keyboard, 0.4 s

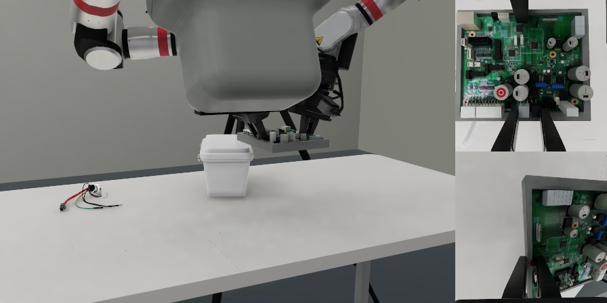R 206 190 1190, -24 97 -10, -88 -26 -40, 13. L 74 183 1116, 47 86 21, 42 0 -91, 28. Camera 382, 0 20 98, 100 0 0

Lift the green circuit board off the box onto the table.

R> d9 f10 s12 q2 x13 L> d11 f9 s17 q2 x28
